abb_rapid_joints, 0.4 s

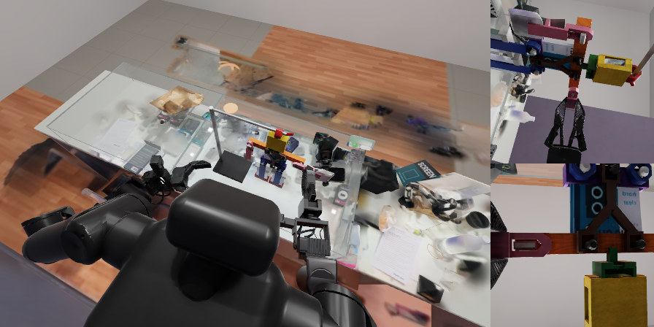R joints 19 -46 31 -145 73 36 10, 422 -126 250, 96 29 -4, 5 -1 100, 24. L joints 36 51 0 -106 55 -27 -54, 307 200 174, 46 -89 10, -88 -44 17, 103. Camera 22 -66 894, 46 21 -86, 41 -91 0
T_ROB_R: MoveAbsJ [19.3,-46.2,31.2,-144.9,73.4,35.9,10.4], vmax, fine, tool0;
T_ROB_R: g_MoveTo 23.8;
T_ROB_L: MoveAbsJ [36.0,51.3,-0.4,-106.4,54.7,-26.8,-54.3], vmax, fine, tool0;
T_ROB_L: g_MoveTo 103.0;

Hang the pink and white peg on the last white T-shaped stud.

T_ROB_R: MoveAbsJ [16.6,-45.4,30.6,-143.1,71.6,34.9,11.0], vmax, fine, tool0;
T_ROB_R: g_MoveTo 0.0;
